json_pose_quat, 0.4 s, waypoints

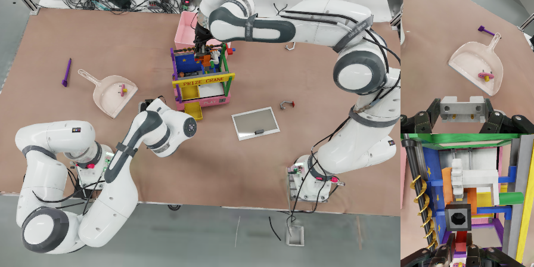R 433 56 304, -6 25 -97, -98 -19 1, 16. L 188 289 191, 40 67 -62, 86 -5 50, 60. Camera -207 10 1090, 32 1 -95, 5 -100 1
{"right": {"position": [0.433, 0.056, 0.304], "rotation": [0.078, -0.764, 0.632, 0.106], "gripper": 0.016}, "left": {"position": [0.188, 0.289, 0.191], "rotation": [0.073, -0.583, -0.686, -0.430], "gripper": 0.060}}

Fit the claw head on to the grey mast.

{"right": {"rotation": [0.078, -0.763, 0.632, 0.106], "gripper": 0.000}, "left": {"position": [0.155, 0.198, 0.186], "rotation": [0.082, -0.643, -0.542, -0.535], "gripper": 0.021}}
